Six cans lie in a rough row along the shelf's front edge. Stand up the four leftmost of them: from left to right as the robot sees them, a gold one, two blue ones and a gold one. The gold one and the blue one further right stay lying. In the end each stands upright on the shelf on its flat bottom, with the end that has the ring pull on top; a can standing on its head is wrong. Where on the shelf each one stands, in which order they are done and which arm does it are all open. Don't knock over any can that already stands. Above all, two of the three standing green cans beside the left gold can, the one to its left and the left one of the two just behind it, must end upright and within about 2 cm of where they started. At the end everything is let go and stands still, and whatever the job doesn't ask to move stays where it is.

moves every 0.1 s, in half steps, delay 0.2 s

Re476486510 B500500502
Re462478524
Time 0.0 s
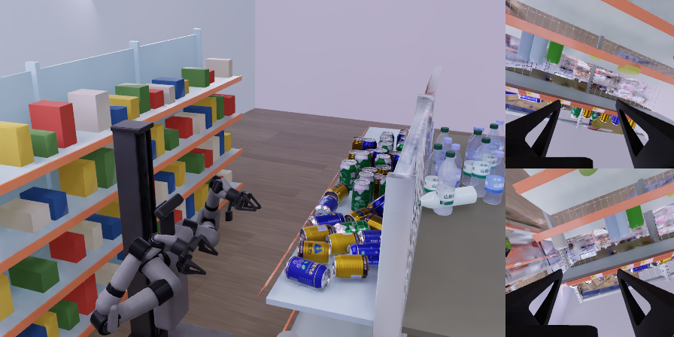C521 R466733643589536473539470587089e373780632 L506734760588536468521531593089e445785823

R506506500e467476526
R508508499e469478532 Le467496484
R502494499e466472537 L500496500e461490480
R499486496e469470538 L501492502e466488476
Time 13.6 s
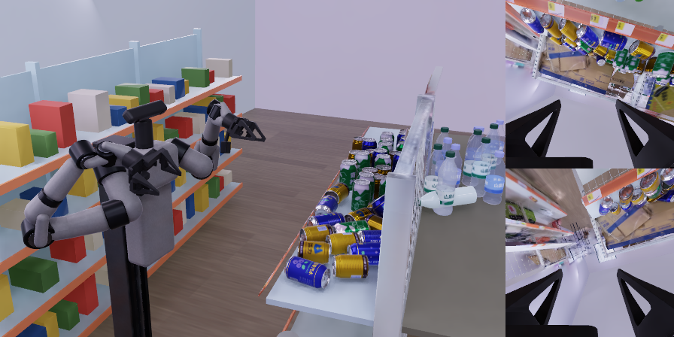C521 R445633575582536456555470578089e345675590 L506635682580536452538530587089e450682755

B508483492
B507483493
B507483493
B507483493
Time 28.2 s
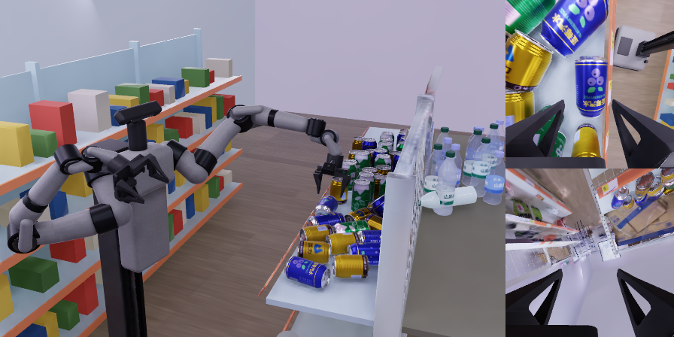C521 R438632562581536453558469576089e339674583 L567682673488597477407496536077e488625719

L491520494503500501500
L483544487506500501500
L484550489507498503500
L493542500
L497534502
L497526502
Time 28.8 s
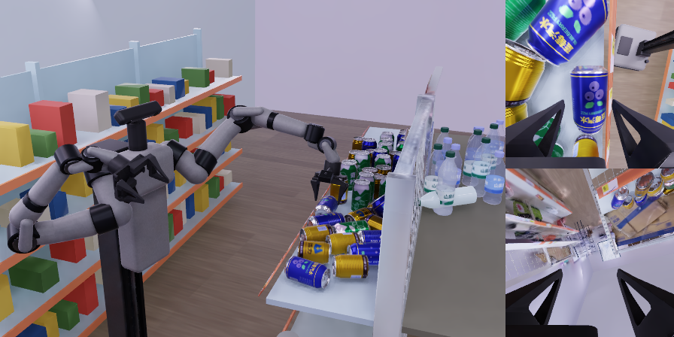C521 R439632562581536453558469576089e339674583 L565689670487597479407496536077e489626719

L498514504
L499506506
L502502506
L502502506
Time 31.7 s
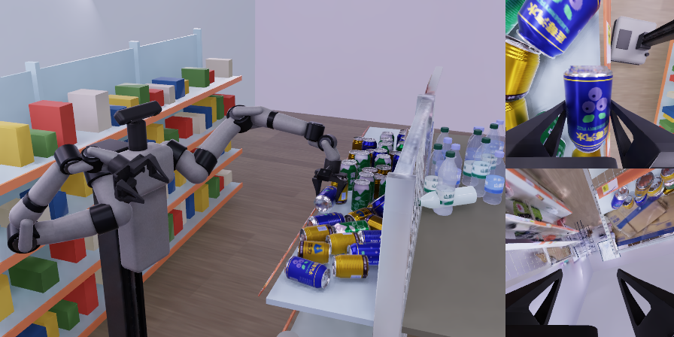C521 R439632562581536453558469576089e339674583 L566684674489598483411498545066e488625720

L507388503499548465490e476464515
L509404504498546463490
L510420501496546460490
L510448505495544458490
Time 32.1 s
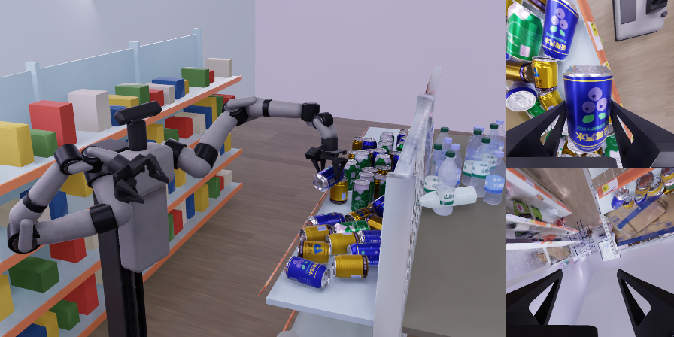C521 R439632562581536453558469576089e339674583 L566665676505599486432513572066e484621724

L508470502495542458490
L506482501494540457490
L507482503493538455490
L507478503492534450490
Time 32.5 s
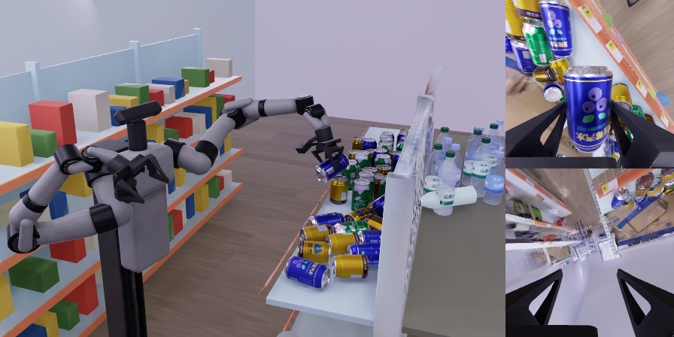C521 R439632562581536453558469576089e339674583 L569659678527594481464528589066e481628731

L507480503496530448490
L504488502497526447490
L504496507500520448490
L503514505504516447490
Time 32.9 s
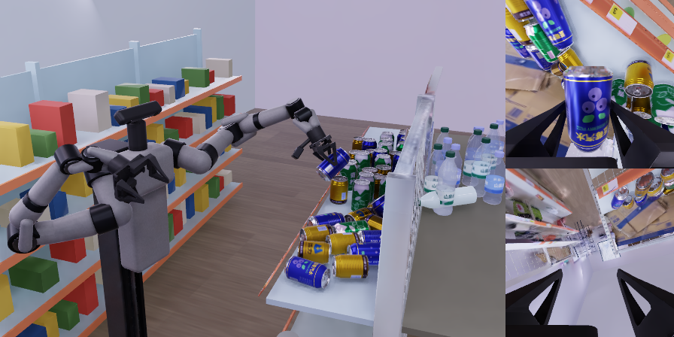C521 R439632562581536453558469576089e339674583 L570657679553579471497536593066e478646737

L504530507508512445490
L500554507512508448490
L502564511512504448490
L503562508516502447490e432584505
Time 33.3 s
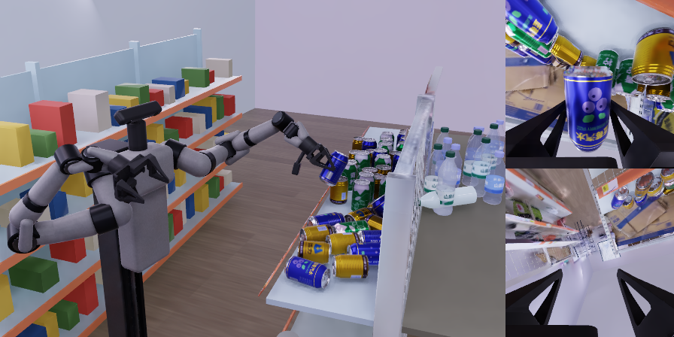C521 R439632562581536453558469576089e339674583 L572664681579553468522523595066e469668740

L501560509520502449490e434558509
L499542503515502464490
L499528503511500476490
L501498497505500485490
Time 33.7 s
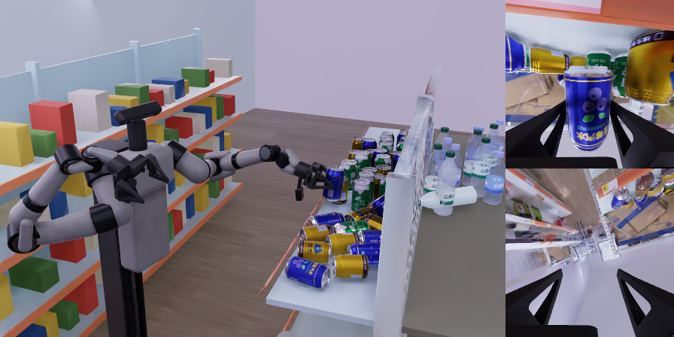C521 R439632562581536453558469576089e339674583 L572679683591530473528503596066e458681742

L500486496500502493490
L501478494
L501478494
L502478496
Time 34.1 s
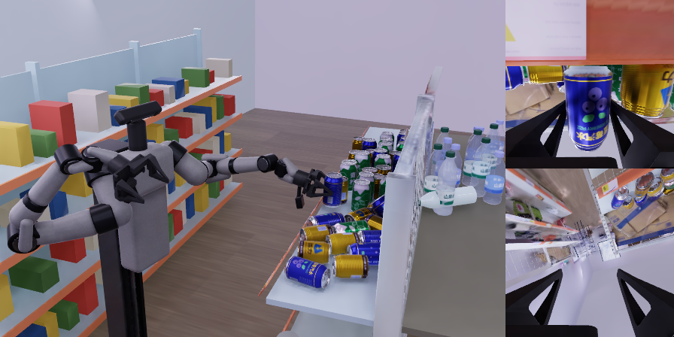C521 R439632562581536453558469576089e339674583 L572682683593527473528500596066e455683743

L502478496
L501480497
L501484497
L501490497
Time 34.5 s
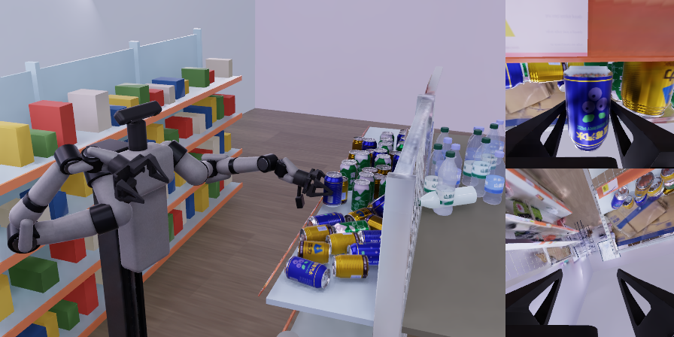C521 R439632562581536453558469576089e339674583 L572680683593525473528500596066e455683743

L502494499
hold
hold
hold
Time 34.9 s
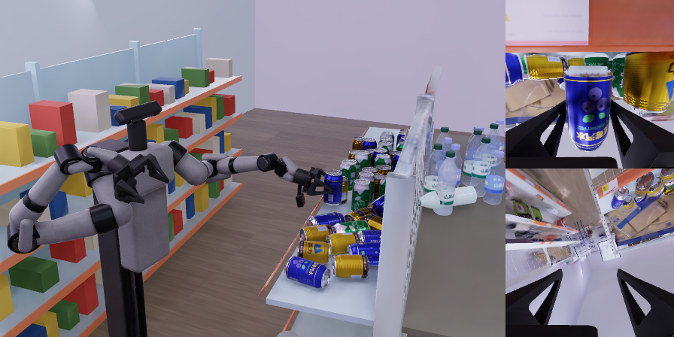C521 R439632562581536453558469576089e339674583 L572679683593524473528499596066e455682743

hold
L501520502
L501542502
L497544502
L498532504
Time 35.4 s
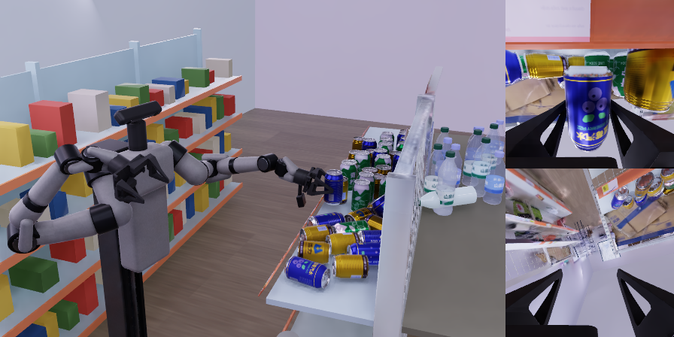C521 R439632562581536453558469576089e339674583 L572681682593523472529499596066e455683743

L500508504
L502508503
L500508504501498502517
L500506504501498502517
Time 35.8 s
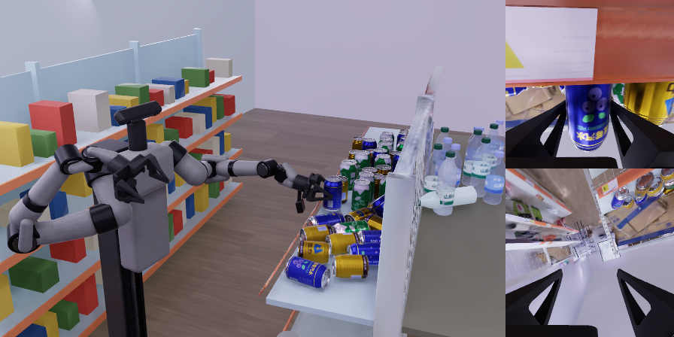C521 R439632562581536453558469576089e339674583 L572685682593524472529499596066e454683743

L500504504501498502513
L500512504
L499514506
L498512504
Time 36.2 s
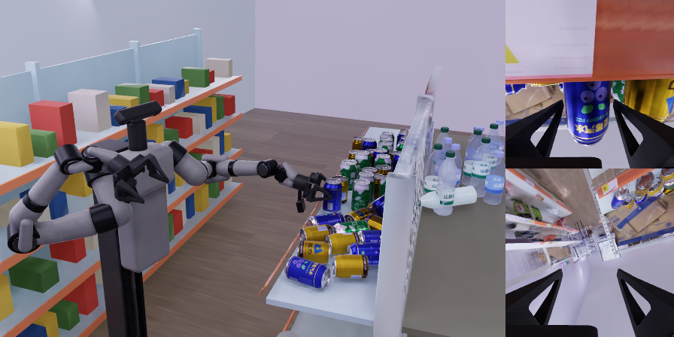C521 R439632562581536453558469576089e339674583 L572684682593523472529499596081e454683743

L499508503
L481488507
L465472513
L446440513498500504500
L436428512496500509500
L457416492491498523500
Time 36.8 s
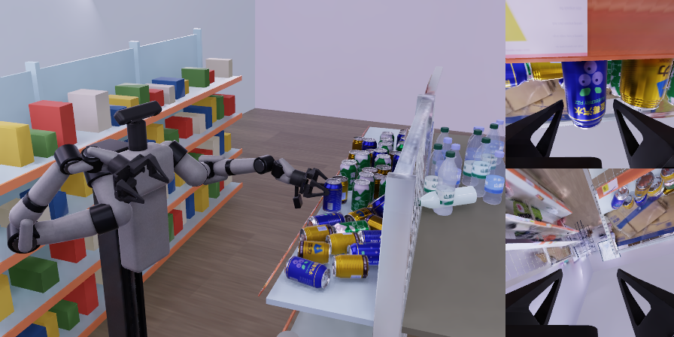C521 R439632562581536453558469576089e339674583 L566678685593524473528499596081e453684743

L482418471486498537500
L498422456488498545500
L506434454489496550500e593394501
L504470443491496553500e576384504
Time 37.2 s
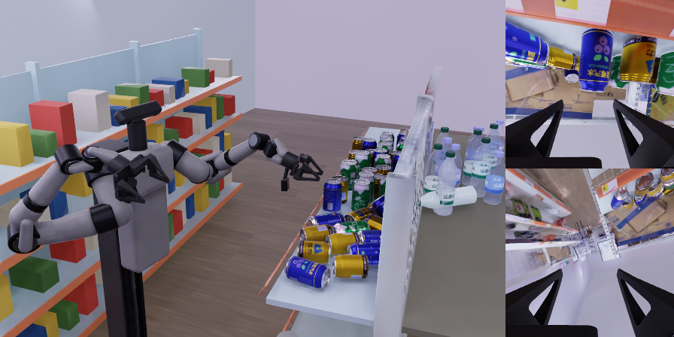C521 R439632562581536453557469576089e339674582 L561664682585545473523514596081e459679741

L505488445494492554500
L501496442493490556494
L504490446494488554494
L504484443493488552500
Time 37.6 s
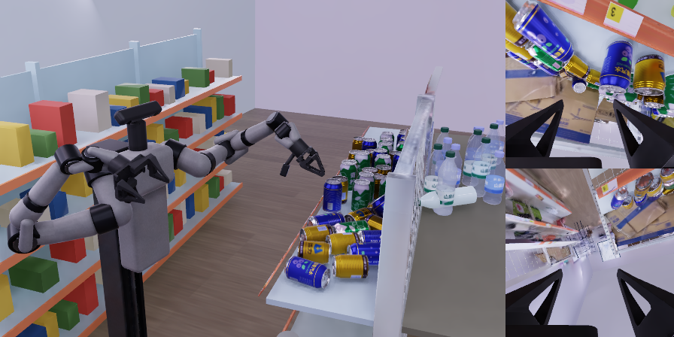C521 R439632562581536453557469576089e339674582 L561663672564571472512527596080e473660740

L505488445493488552500
L505504445490488551500
L505520445490486549500
L503554448486488549500
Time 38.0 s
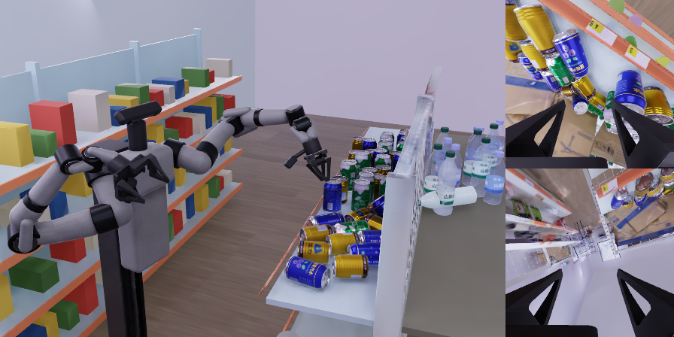C521 R439632562581536453557469576089e339674582 L562663659529590469487536593075e482631730

L499584453481490552500
L500580469482492540500
L499558479486496523500
L496524486490500511500
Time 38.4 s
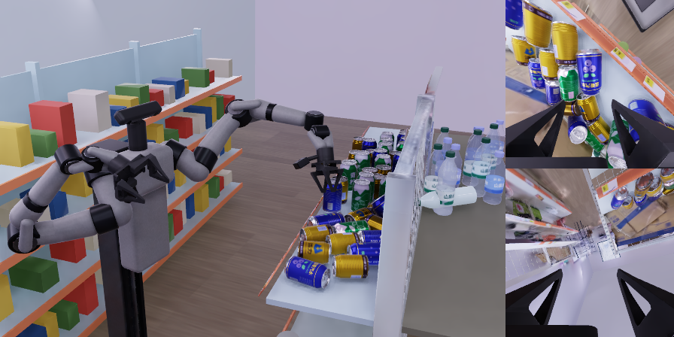C521 R439632562581536453557469576089e339674582 L563672650505592460469539587075e488620717

L499500491
L499490491
L499490491
L500490493
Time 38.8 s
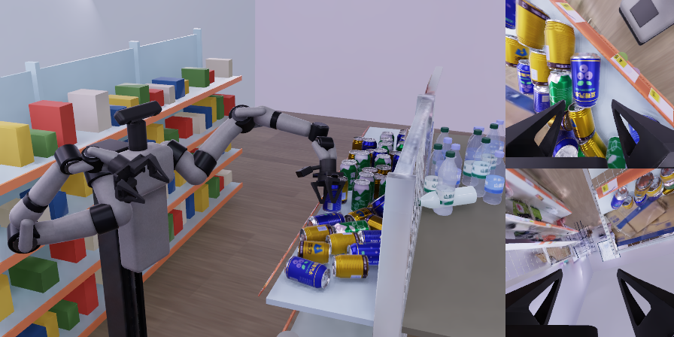C521 R439632562581536453557469576089e339674582 L562679649498590457465540585075e490624714

L498492494
L500494496
L498496497
L499496498
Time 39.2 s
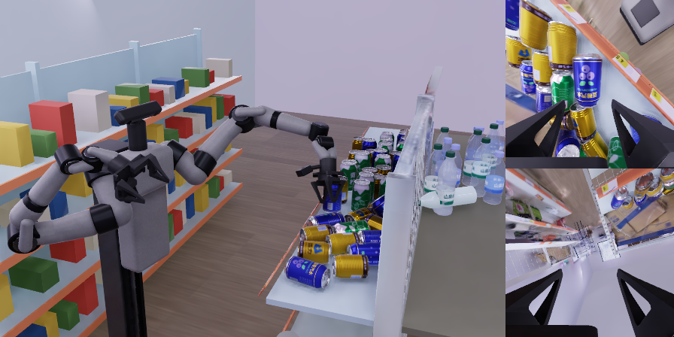C521 R439632562581536453557469576089e339674582 L562678649499590456465541584075e491624714

L499496498
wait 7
L506528487496500500500
L510560475492500503500
L505574478
L498568485
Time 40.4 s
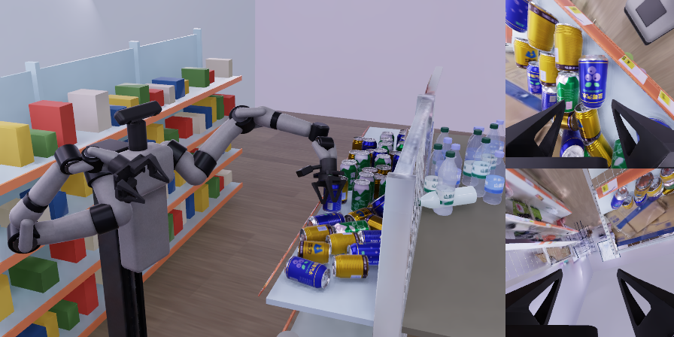C521 R439632562581536453557469576089e339674582 L563680644499587451466546582075e491626713

L500540486
L503524486
L506522494
L506522498
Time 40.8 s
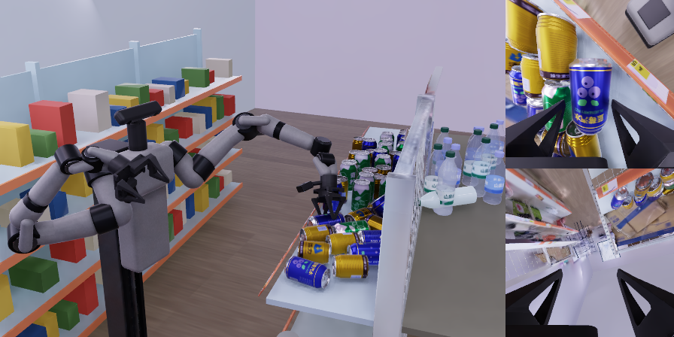C521 R439632562581536453557469576089e339674582 L562690641497587451466545583075e494630710

L506514501
L504504502
L505500504
L505500504
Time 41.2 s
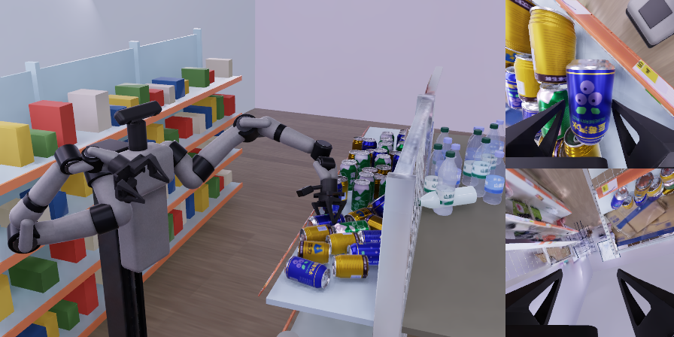C521 R439632562581536453557469576089e339674582 L562693640497587452465544583075e494631708

L505502504
L504500502
L504500502e499490498
hold
L500500504
L500496500
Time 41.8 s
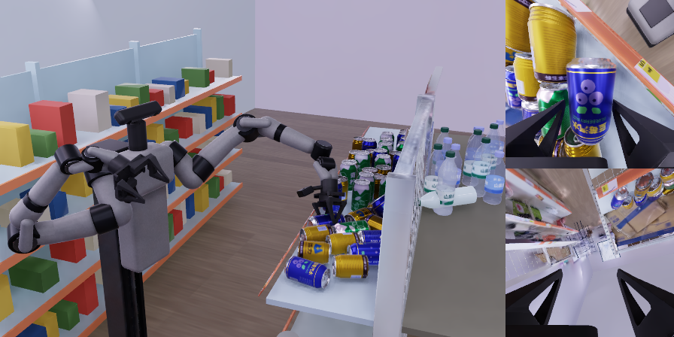C521 R439632562581536453557469576089e339674582 L563694640497588452465544583075e494631708

hold
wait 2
L500498500500500500477
L500498500500500500477
L500498500500500500487
